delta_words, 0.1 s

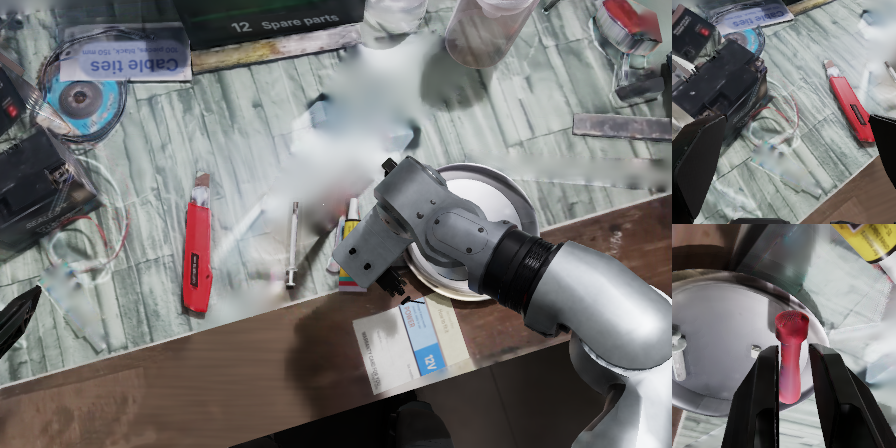R 94 663 157, 13 98 12, -66 -1 75, 15. L -287 524 69, 31 59 74, 94 -5 -35, 82. Camera 713, 1 98 22, 100 -1 0

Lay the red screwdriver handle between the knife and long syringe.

R left 37 near 5 tipaway 1 ccw 10 close 15 L tipaway 0 open 1
